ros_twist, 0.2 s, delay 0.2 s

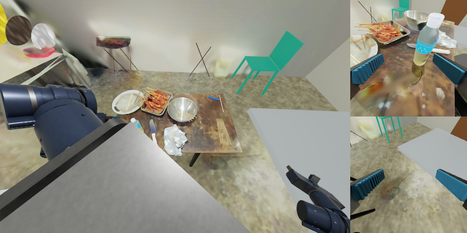R 648 -398 139, 76 2 -65, 2 -100 -1, 92. L 184 621 146, 81 -30 -51, -32 -95 5, 89. Base. Head 41 56. Camera 133 54 821, 42 37 -83, 66 -75 0

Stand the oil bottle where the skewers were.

right_twist: {linear: {x: 0.000, y: 0.000, z: 0.000}, angular: {x: 0.00, y: 0.00, z: 0.00}}
right_gripper: {position: 0.092}
left_twist: {linear: {x: -0.022, y: -0.030, z: 0.003}, angular: {x: 0.00, y: -0.12, z: -0.10}}
left_gripper: {position: 0.089}
cmd_vel: {linear: {x: 0.000, y: 0.000}, angular: {z: 0.00}}
head: {pan: 0.00, tilt: 0.00}
